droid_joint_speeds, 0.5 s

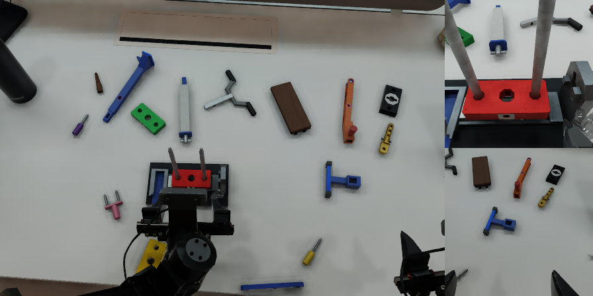R joints -4 45 41 -30 -11 -8, 286 -290 209, 81 13 -57, 17 -99 0, 70. L joints -47 110 42 38 -44 -22, 379 71 51, 92 2 -39, 2 -100 0, 86. Camera 149 0 765, 42 2 -91, 5 -100 0

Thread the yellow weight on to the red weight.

[0.00, 0.00, 0.00, 0.00, 0.00, 0.00, 0.20, 0.00, 0.00, 0.00, 0.00, 0.00, 0.01, 0.02]
